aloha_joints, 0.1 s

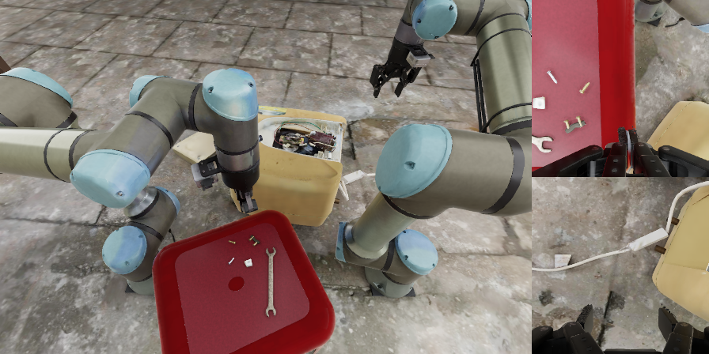R joints 76 -97 86 -79 -90 -23, 451 -377 399, -1 0 -100, -17 99 0, 70. L joints -15 -113 101 -79 -91 -36, 42 57 374, 0 0 -100, 93 36 0, 5. Camera -271 1 888, 61 1 -79, 1 -100 -1
[-0.266, -1.971, 1.759, -1.370, -1.581, -0.624, 0.05, 1.327, -1.698, 1.492, -1.373, -1.576, -0.404, 0.80]

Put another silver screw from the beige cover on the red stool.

[-0.470, -2.069, 1.841, -1.355, -1.581, -0.629, 0.00, 1.327, -1.698, 1.492, -1.373, -1.576, -0.404, 0.80]
